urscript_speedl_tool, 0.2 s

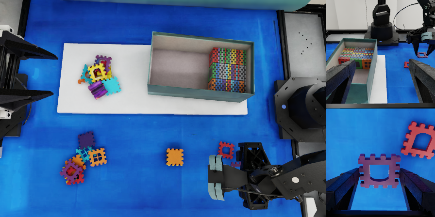R 246 601 -53, 1 100 1, -1 -1 100, 47. L -178 358 129, 100 -2 -1, -2 -2 -100, 61. Camera 655, 6 98 20, 100 -6 0

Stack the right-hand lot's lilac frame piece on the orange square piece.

speedl(in_tool([0.221, 0.047, -0.079, 0.00, -0.03, 0.04]), a=5) # right
rq_move(107) # right
speedl(in_tool([0.000, 0.000, 0.000, 0.00, 0.00, 0.00]), a=5) # left
rq_move(3) # left
